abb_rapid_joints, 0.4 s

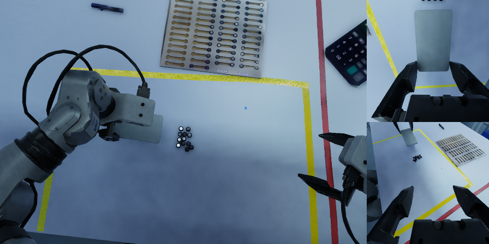R joints -14 -96 43 3 67 -18 48, 243 -230 131, 39 68 -62, 86 -51 -1, 79. L joints -72 52 -64 9 5 35 -80, 313 141 77, -3 -10 -99, -99 10 2, 62. Camera 159 2 691, 25 1 -97, 3 -100 -1
T_ROB_R: MoveAbsJ [-14.2,-95.9,43.5,3.0,67.4,-18.2,48.1], vmax, fine, tool0;
T_ROB_R: g_MoveTo 79.4;
T_ROB_L: MoveAbsJ [-72.5,52.4,-63.8,9.3,4.9,34.9,-80.0], vmax, fine, tool0;
T_ROB_L: g_MoveTo 61.7;

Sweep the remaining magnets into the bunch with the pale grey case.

T_ROB_R: g_MoveTo 79.5;
T_ROB_L: MoveAbsJ [-63.0,49.0,-59.4,26.3,-0.1,15.9,-70.2], vmax, fine, tool0;
T_ROB_L: g_MoveTo 21.0;
